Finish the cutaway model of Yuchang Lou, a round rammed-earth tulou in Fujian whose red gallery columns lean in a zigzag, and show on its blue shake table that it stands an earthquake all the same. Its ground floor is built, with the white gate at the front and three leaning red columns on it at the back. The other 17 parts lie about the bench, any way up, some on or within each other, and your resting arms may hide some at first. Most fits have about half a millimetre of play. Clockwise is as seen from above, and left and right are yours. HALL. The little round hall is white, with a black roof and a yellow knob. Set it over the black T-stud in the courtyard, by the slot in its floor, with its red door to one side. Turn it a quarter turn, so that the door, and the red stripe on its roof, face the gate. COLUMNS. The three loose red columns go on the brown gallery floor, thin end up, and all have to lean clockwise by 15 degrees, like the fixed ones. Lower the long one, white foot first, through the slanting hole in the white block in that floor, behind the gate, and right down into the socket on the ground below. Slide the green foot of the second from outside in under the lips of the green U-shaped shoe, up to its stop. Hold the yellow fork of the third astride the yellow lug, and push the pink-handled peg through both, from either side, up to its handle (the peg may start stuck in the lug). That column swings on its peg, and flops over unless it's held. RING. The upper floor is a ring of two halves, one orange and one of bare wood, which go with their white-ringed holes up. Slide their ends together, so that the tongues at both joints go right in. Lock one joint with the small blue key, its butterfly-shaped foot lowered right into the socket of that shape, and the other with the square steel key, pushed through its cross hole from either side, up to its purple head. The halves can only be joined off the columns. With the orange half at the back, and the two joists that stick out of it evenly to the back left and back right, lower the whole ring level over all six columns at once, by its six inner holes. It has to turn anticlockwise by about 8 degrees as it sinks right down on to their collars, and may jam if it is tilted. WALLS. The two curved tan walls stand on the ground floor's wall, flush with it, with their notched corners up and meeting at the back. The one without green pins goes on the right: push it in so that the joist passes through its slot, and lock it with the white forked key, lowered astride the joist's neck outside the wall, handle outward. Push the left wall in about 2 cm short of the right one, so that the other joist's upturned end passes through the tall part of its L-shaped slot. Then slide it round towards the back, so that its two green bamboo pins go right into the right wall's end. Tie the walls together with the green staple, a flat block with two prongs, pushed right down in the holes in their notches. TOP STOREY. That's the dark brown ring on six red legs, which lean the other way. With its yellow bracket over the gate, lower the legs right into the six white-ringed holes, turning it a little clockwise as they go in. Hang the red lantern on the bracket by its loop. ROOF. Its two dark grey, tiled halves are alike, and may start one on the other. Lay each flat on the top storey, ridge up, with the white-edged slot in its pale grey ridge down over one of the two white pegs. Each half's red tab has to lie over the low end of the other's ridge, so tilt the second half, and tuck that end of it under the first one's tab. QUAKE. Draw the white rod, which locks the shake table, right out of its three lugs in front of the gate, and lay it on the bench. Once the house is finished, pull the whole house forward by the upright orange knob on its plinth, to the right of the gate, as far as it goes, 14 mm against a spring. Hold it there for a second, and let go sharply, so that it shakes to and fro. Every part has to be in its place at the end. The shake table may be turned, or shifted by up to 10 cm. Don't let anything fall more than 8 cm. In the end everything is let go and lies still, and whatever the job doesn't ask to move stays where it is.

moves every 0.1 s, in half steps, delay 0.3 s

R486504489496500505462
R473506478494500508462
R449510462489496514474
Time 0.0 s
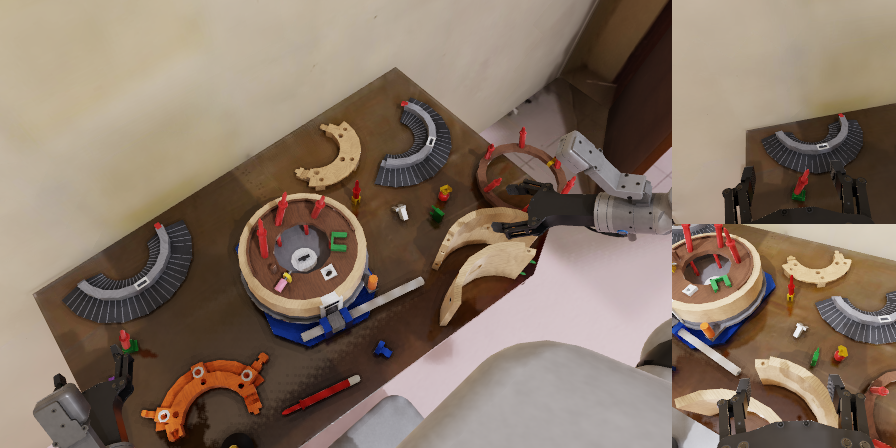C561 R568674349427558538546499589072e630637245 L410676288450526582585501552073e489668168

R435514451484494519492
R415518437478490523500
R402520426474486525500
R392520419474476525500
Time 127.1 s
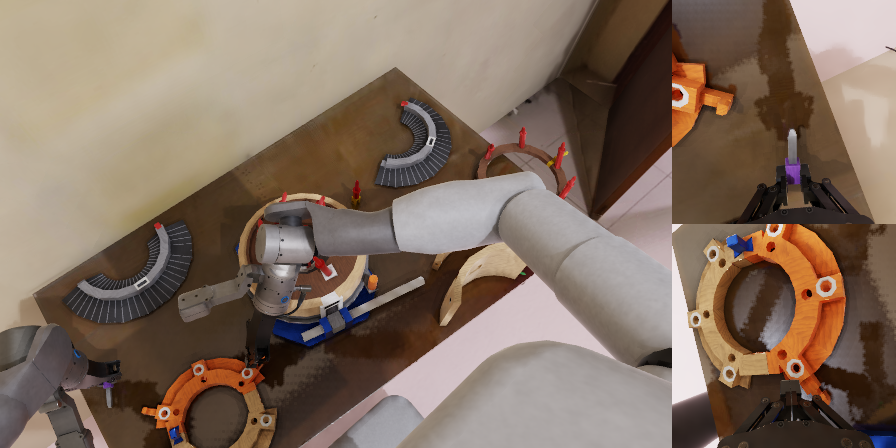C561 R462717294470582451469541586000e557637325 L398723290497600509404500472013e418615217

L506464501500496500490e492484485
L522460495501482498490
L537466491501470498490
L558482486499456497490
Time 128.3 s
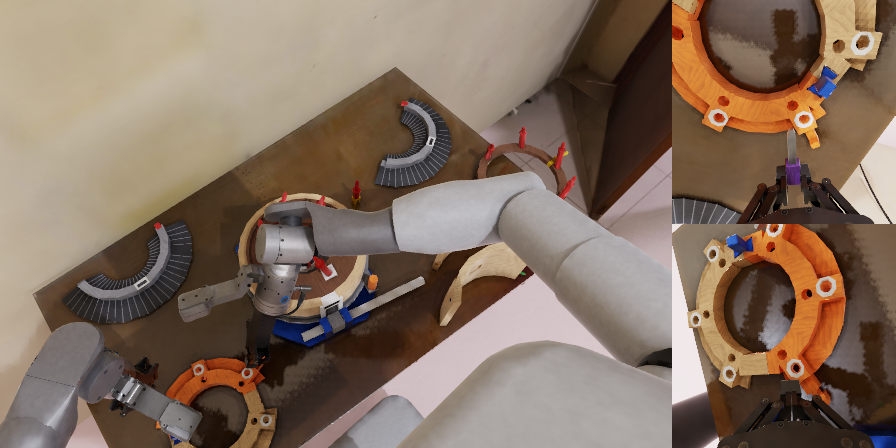C561 R462717294470582451469541586000e557637325 L420716283495600504460502408013e416616207

L576508477498436495490e503508508
L568516479497448496490
L567524481497456496490
L553538488499470497490
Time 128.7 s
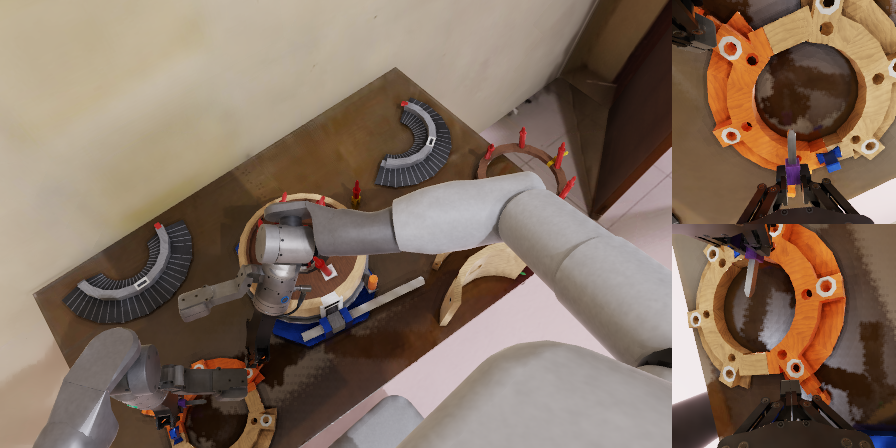C561 R462717294470582451469541586000e557637325 L434717278498600500517500401013e417620207

L541548493499484497490
L525546494496494498490
L514538498
L507522499
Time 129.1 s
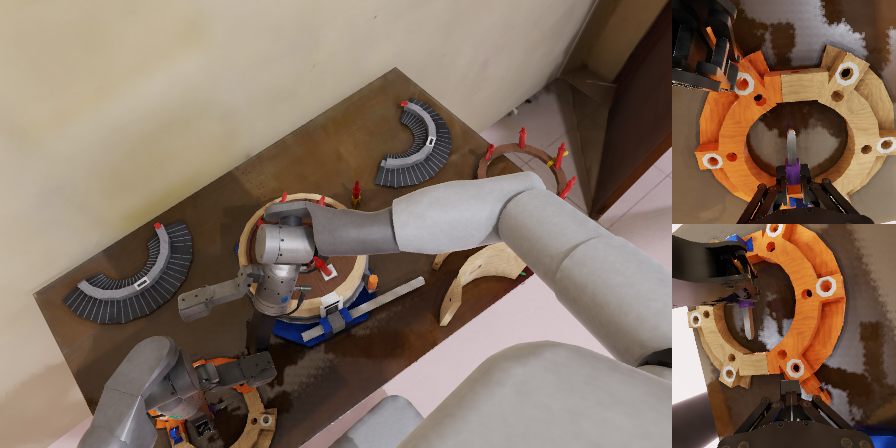C561 R462717294470582451469541586000e557637325 L445722276500600500543500410013e419626208

L504510495
L501504498
hold
hold
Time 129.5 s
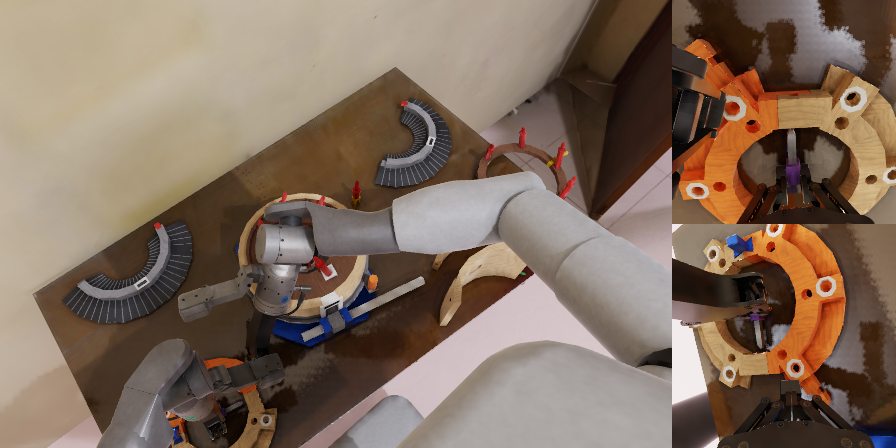C561 R462717294470582451469541586000e557637325 L447728276500600498545498411013e421630210

hold
hold
hold
hold
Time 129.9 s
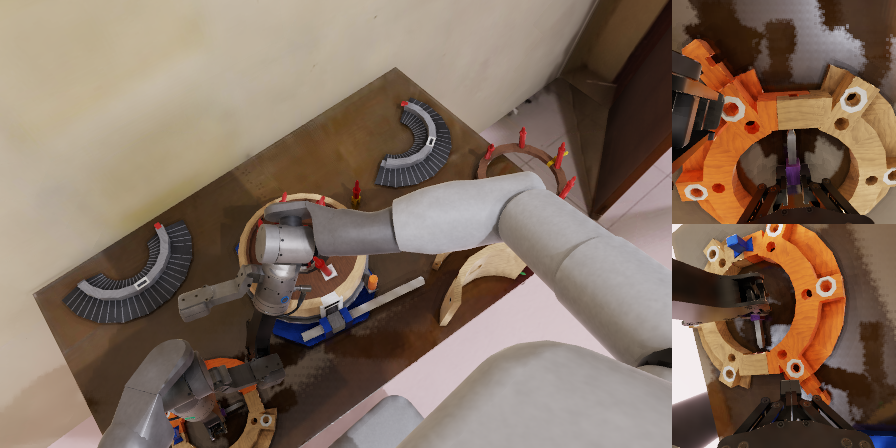C561 R462717294470582451469541586000e557637325 L447728276500600498545498411013e421630210

R500504500
R499508502
R500512500
R501514498
R503516499
R503516499
R503516499
R502516496
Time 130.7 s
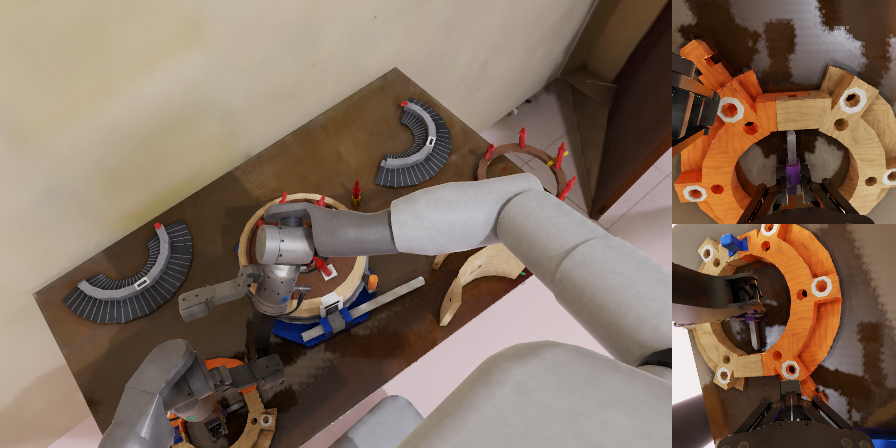C561 R461719295470582451469540586000e556637324 L447728276500600498545498411013e421630210

R504516497
R503516499
R503516499
R502516496
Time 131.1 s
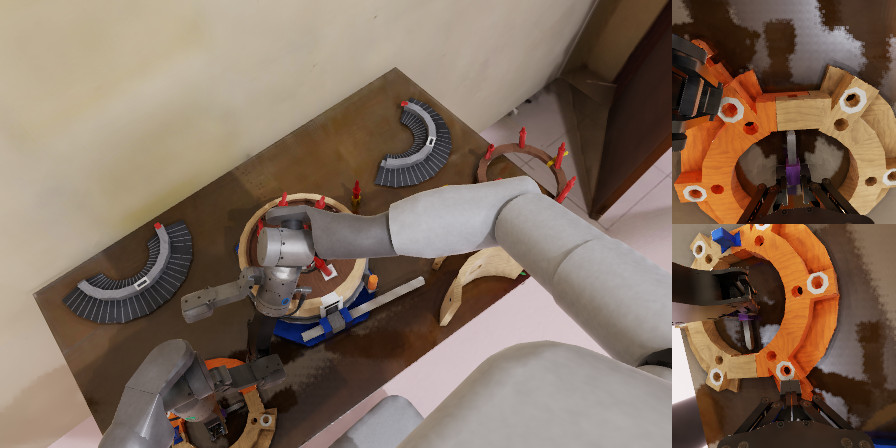C561 R461722295470582451469540586000e555638324 L447728276500600498545498411013e421630210

R502516496
R502516496
R505514498
R507514499
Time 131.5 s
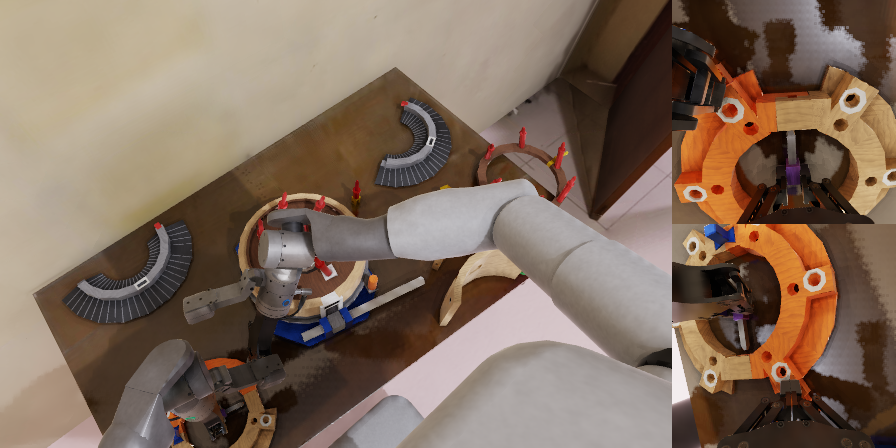C561 R461724295470582451469541586000e555638323 L447728276500600498545498411013e421630210

R508514497
R508514497
R508514497
R508514497
R508514497
R508514497
R508514497
R508514497
R508514497
R508514497
R508514497
R508514497 L500500496503500499490
R508514497 L499498493
R508514497 L504500495
R508514497 L509500500
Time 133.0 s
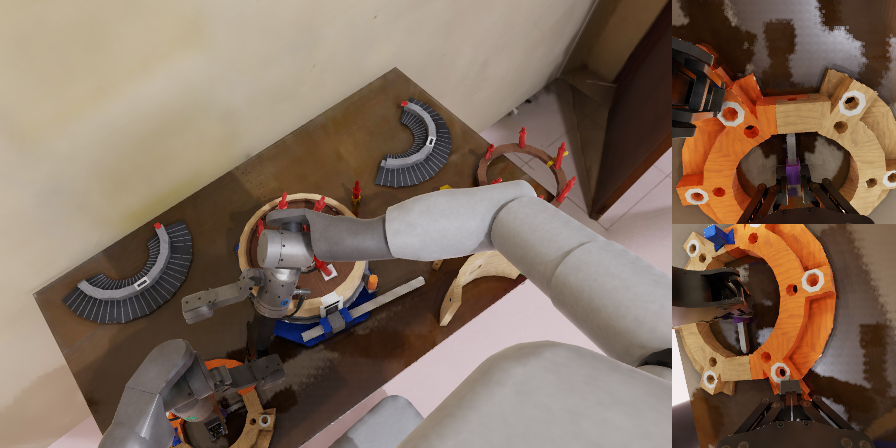C561 R460724295469581450469541586000e554639323 L447728276500600498545499411013e421630210

R508514497 L510500503
R508514497 L510500503
R508514497 L510500503
R508514497 L511502501
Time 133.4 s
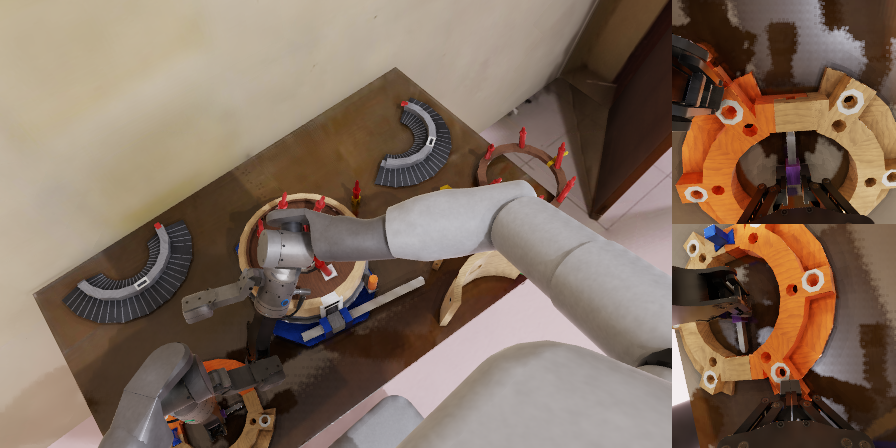C561 R460724295469581450469541586000e554639323 L447728275500600499545499411013e421630209

R508514497 L510502503
R508514497 L510500503
R508514497 L507500503
R508514497 L505500503
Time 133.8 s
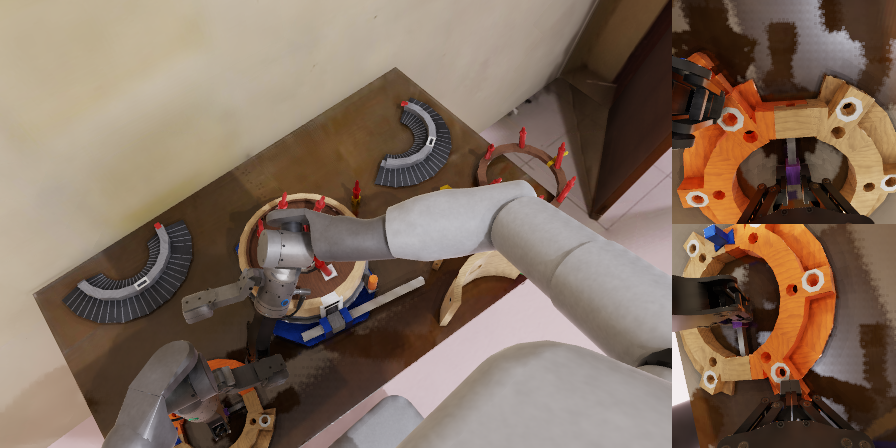C561 R460724295469581450469541586000e554639323 L449728276500600499545499411013e421630210

R508514497 L505500503
R508514497 L505500503
R508514497 L505500503
R508514497 L505500503
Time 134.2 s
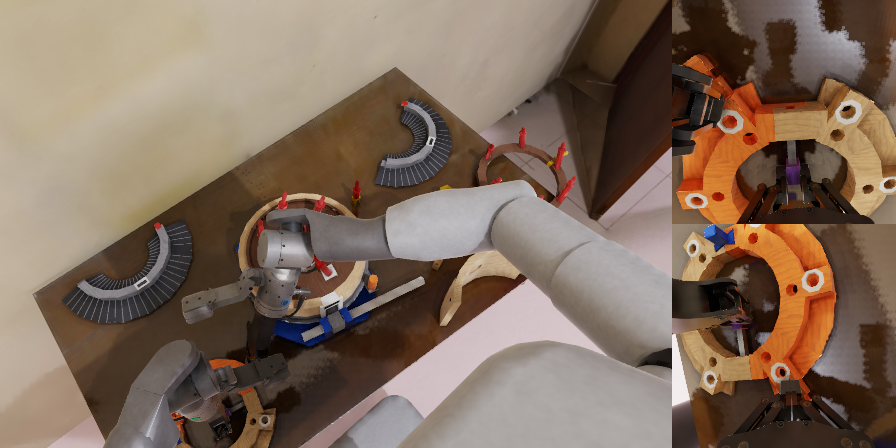C561 R460724295469581450469541586000e554639323 L449728276500600499545499411013e421630210

R508514497 L505500503
R508514497 L505500503
R508514497 L505500503
R508514497 L505500503
R508514497 L505500503
R508514497 L505500503
R508514497 L505500503
R508514497 L504500502
R508514497 L502500501
R508514497 L502498501
R508514497 L502496501
R508514497 L503498499
R508514497 L504500497
R508514497
R508514497 L501502498
R508514497
R508514497 L498502499
R508514497
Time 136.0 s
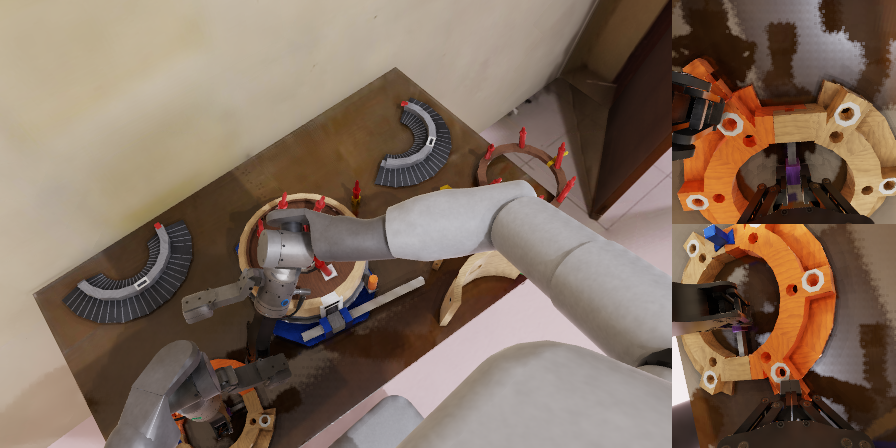C561 R460724295469581450469541586000e554639323 L449728276500600499545499411013e421630210

R508514497 L498502499
R508514497 L499500502
R508514497
R508514497 L499498502
R508514497 L500498500
R508514497
R508514497 L501498498
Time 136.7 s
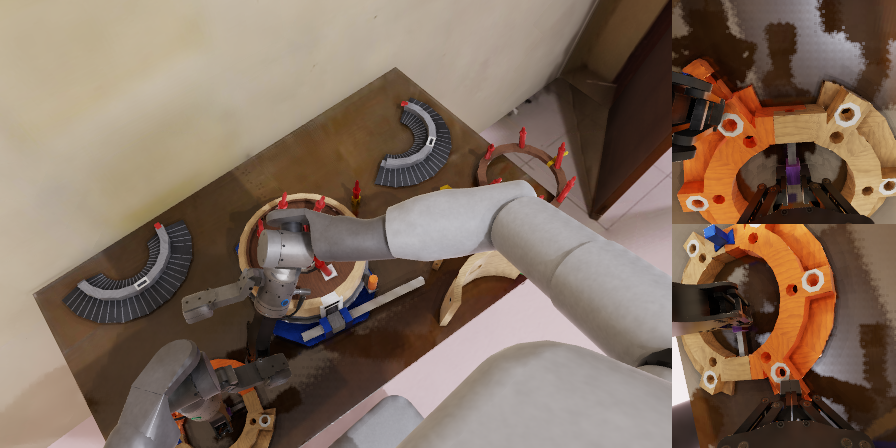C561 R460724295469581450469541586000e554639323 L450728276501600499545499411013e421630210

R508514497
R508514497 L501500498
R508514497
R508514497 L500500500
R508514497
R508514497
R508514497
R508514497
R508514497
R508514497
R508514497
R508514497
R508514497
R508514497
R508514497
R508514497
R508514497
R508514497
R508514497
R508514497 L505500503
R508514497 L509500504
R508514497 L514500507
R508514497 L513500506
R508514497 L513500506
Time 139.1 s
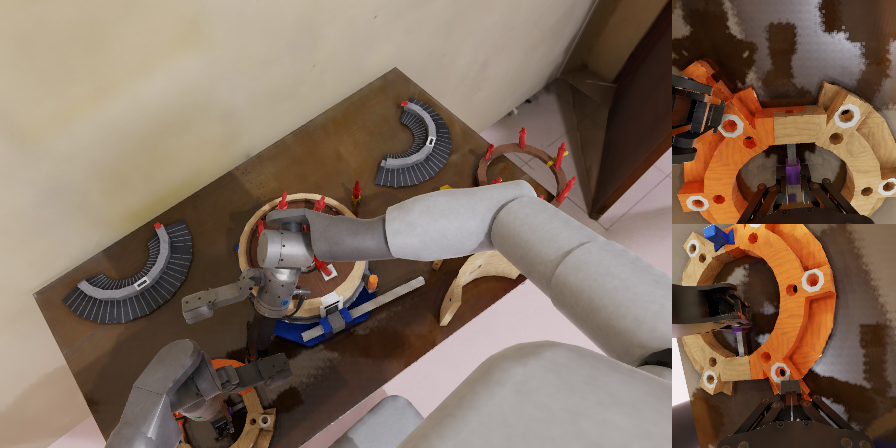C561 R460724295469581450469541586000e554639323 L450728276501600499545499411013e421631210

R508514497 L513500506
R508514497 L514500507
R508514497 L514500507
R508514497 L514500507
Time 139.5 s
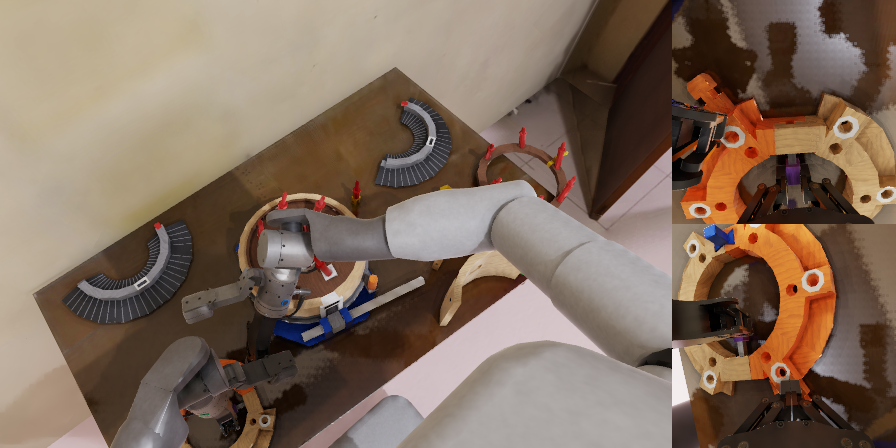C561 R460724295469581450469541586000e554639323 L452728277500600499545499411013e422631212

R508514497 L513500506
R508514497 L513500506
R508514497 L511500505
R508514497 L507500503
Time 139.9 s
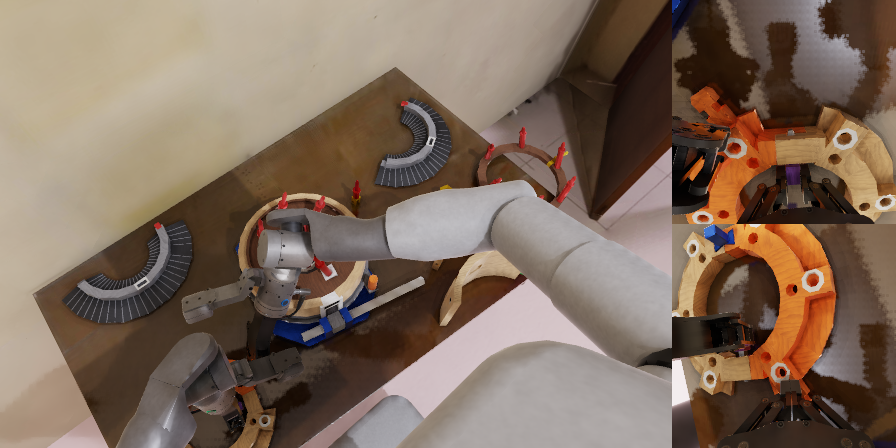C561 R460724295469581450469541586000e554639323 L454728279500600499545499411013e423632213

R508514497 L505500503
R508514497 L505500503
R508514497 L505500503
R508514497 L505500503
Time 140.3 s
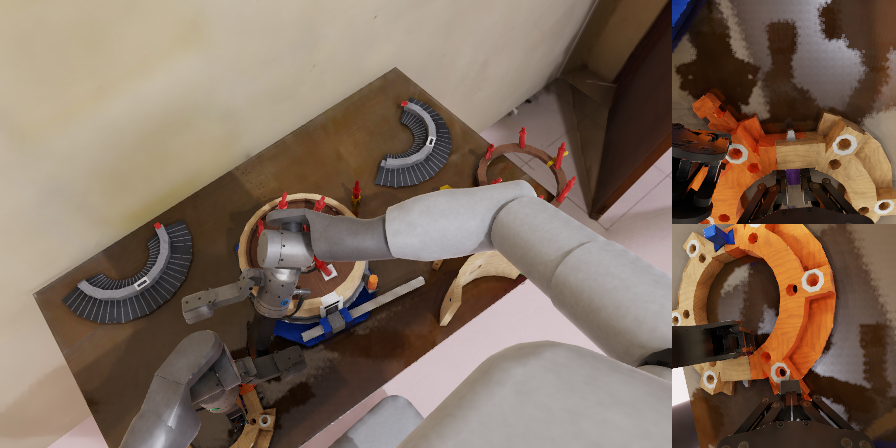C561 R460724295469581450469541586000e554639323 L455728279500600499545499411013e423632215

R508514497 L505500503
R508514497 L505500503
R508514497 L505500503
R508514497 L504500502
R508514497 L504500502
R508514497 L505500503
R508514497 L505500503
R508514497 L504500502
R508514497 L507498503499502502490
R508514497 L511496505498502504490
R508514497 L513496506497502505490
R508514497 L513496506497502505490
R508514497 L510496507
R508514497 L510498507
R508514497 L510498507
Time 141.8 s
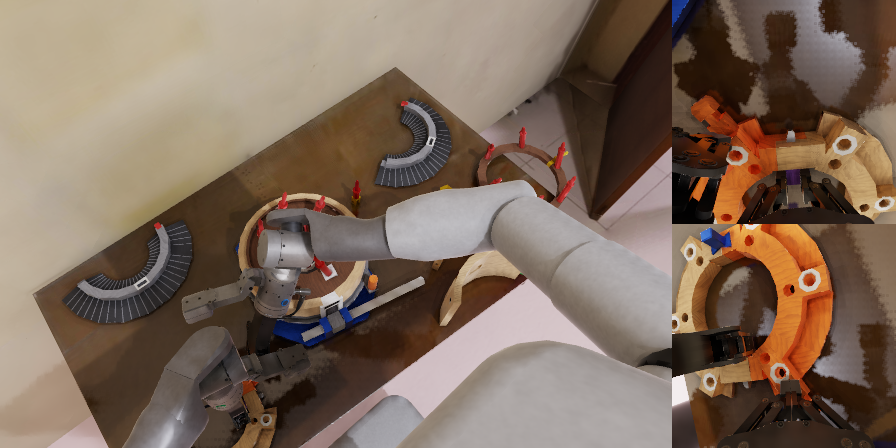C561 R460724295469581450469541586000e554639323 L456728279496600497546499411013e424632217

R508512497 L510496507
R508512497 L510496507
R508514497 L510498507
R508514497 L510498507
R508512497 L510496507
R508514497 L510496507
R508514497 L510498507
R508512497 L510498507
R508512497 L510496507
R508514497 L510496507
R508514497 L505498503500500500490
R508512497 L503498499499496502490
R508512497 L503498499500492500490
R508514497 L504500500501490498490
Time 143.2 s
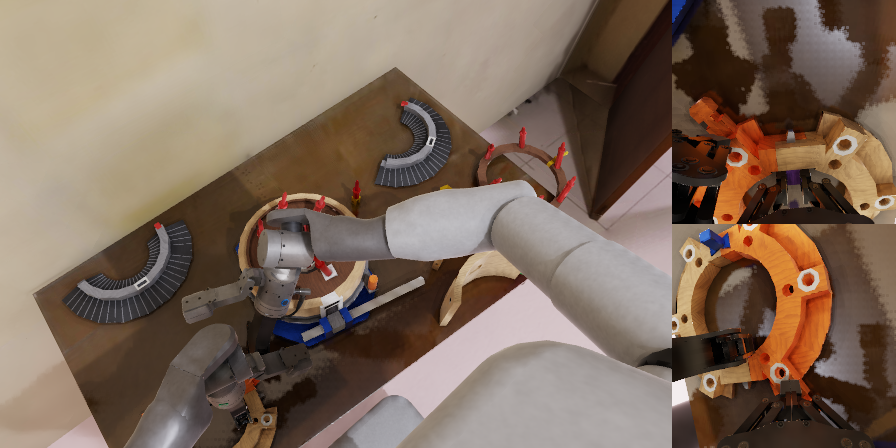C561 R460724295469581450469541586000e554639323 L456728279495600496546498411012e425632218

R508514497 L504498500
R508512497 L504498502499500502490
R508512497 L502498505498506504490e500486518
R508514497 L502498505498510504490
